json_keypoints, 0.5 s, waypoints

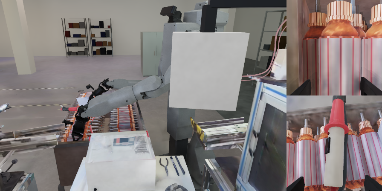R 687 -284 164, 69 -22 -69, -32 -95 -2, 67. L 814 105 79, 34 -20 -92, -21 -97 14, 54. Camera 765 1237 747, -32 -88 -34, -94 34 0
{"right": {"points": [604.3, -257.9, 247.3, 700.6, -242.7, 165.0, 673.2, -325.2, 163.5]}, "left": {"points": [773.7, 128.8, 189.1, 806.4, 68.9, 83.8, 821.7, 140.3, 73.7]}}

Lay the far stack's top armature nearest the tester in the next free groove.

{"right": {"points": [604.3, -257.8, 247.2, 700.8, -242.0, 164.9, 673.0, -325.5, 163.5]}, "left": {"points": [781.6, 118.9, 174.0, 814.3, 60.4, 67.9, 828.8, 131.6, 58.4]}}
